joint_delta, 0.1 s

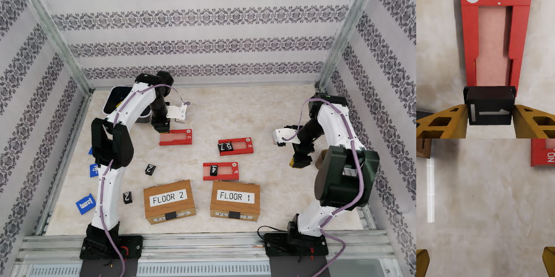R joints -11 94 78 -78 -18 -105, 279 -307 134, -1 32 -95, 100 6 0, 88. L joints -20 134 127 -80 1 69, 441 151 91, 5 -2 -100, -100 -4 -5, 33. Camera -167 -41 893, 56 2 -83, -1 -100 -3

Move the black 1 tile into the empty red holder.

R500500500500500500501 L498531483521495503494
